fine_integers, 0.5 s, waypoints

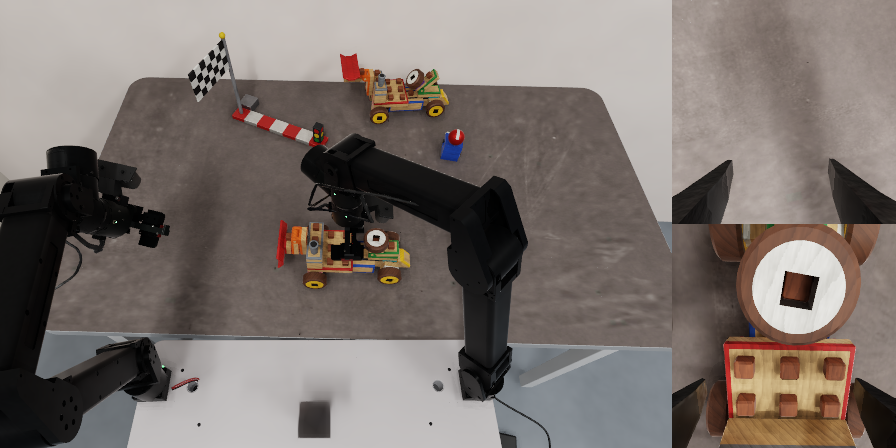R 272 -61 100, 0 -3 -100, -100 2 0, 87. L 242 312 188, 40 -10 -91, -25 -97 0, 56. Camera -142 -32 836, 52 -1 -86, 0 -100 1
27206,-6094,10038,21877,-22282,313,8732,24193,31219,18803,29941,-3854,6560,5581

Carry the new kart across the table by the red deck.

28197,-10096,14038,24796,-19942,21,8780,26685,27714,20303,29220,-6798,6032,6774
